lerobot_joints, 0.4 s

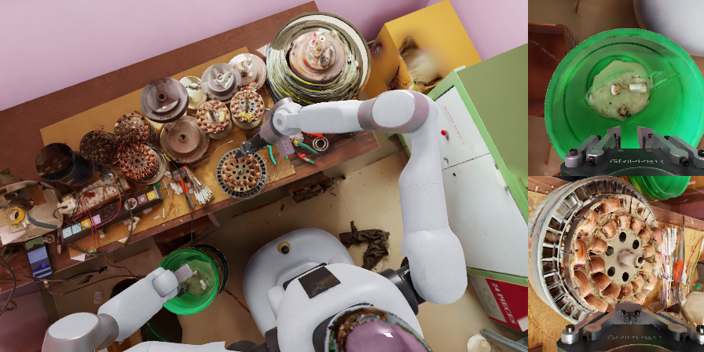R joints 27 70 -109 78 -17 24 4, 513 29 497, 6 65 -76, -2 76 65, 0. L joints -30 -30 141 -106 -43 24 9, 208 415 347, -7 5 -100, -99 -14 6, 20. Camera 231 59 1735, 14 -7 -99, -44 -90 0
{"right_j1.pos": 27.1, "right_j2.pos": 70.2, "right_j3.pos": -108.5, "right_j4.pos": 77.9, "right_j5.pos": -16.9, "right_j6.pos": 24.5, "right_j7.pos": 3.7, "right_grip.pos": 0, "left_j1.pos": -30.2, "left_j2.pos": -30.2, "left_j3.pos": 140.8, "left_j4.pos": -105.6, "left_j5.pos": -42.5, "left_j6.pos": 23.6, "left_j7.pos": 8.8, "left_grip.pos": 20}

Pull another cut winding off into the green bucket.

{"right_j1.pos": 26.8, "right_j2.pos": 70.3, "right_j3.pos": -108.8, "right_j4.pos": 77.9, "right_j5.pos": -16.9, "right_j6.pos": 24.2, "right_j7.pos": 3.3, "right_grip.pos": 0, "left_j1.pos": -35.0, "left_j2.pos": -29.9, "left_j3.pos": 139.4, "left_j4.pos": -109.7, "left_j5.pos": -45.4, "left_j6.pos": 26.0, "left_j7.pos": 10.2, "left_grip.pos": 19}
